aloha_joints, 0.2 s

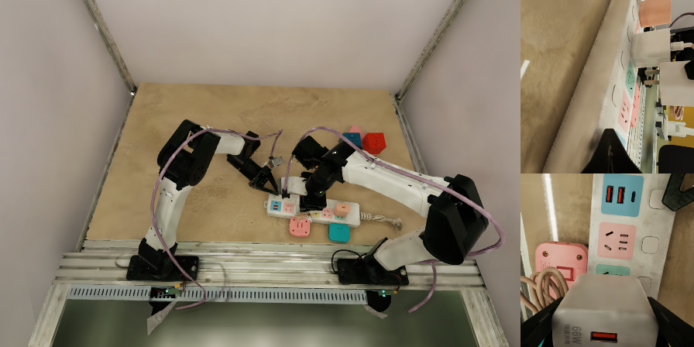R joints 43 84 59 -57 -9 -45, 183 -102 97, -1 19 -98, 100 -2 -1, 52. L joints -32 131 81 -46 69 18, 243 -27 39, -52 -77 -36, -36 -19 91, 0. Camera -157 41 838, 51 -1 -86, 1 -100 2
[-0.556, 2.280, 1.409, -0.811, 1.196, 0.313, 0.00, 0.754, 1.466, 1.030, -1.002, -0.149, -0.793, 0.57]

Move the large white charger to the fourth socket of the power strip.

[-0.560, 2.281, 1.421, -0.825, 1.104, 0.298, 0.00, 0.754, 1.459, 1.063, -1.043, -0.148, -0.798, 0.13]
